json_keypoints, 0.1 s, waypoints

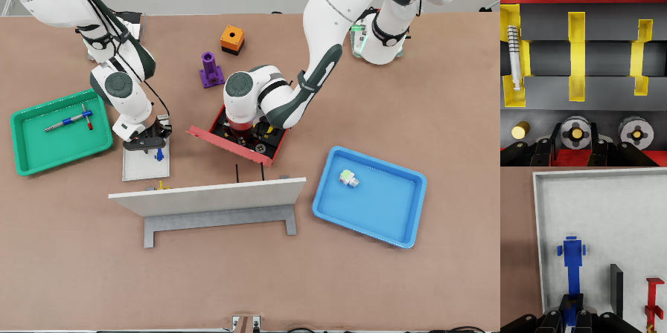R 385 -305 16, -1 -1 -100, 10 -100 1, 13. L 396 -4 20, 0 0 -100, 41 91 0, 36. Camera 850 35 1043, -33 -1 -94, 0 100 -1
{"right": {"points": [386.5, -303.8, 135.7, 383.7, -288.3, 15.6, 387.0, -321.4, 15.9]}, "left": {"points": [395.9, -3.6, 139.7, 407.8, 21.7, 19.7, 385.0, -29.2, 19.7]}}

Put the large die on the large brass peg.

{"right": {"points": [387.6, -305.1, 172.6, 386.1, -295.9, 52.5, 388.1, -315.8, 52.6]}, "left": {"points": [396.6, -3.3, 155.4, 400.2, 5.7, 35.4, 392.1, -12.8, 35.4]}}
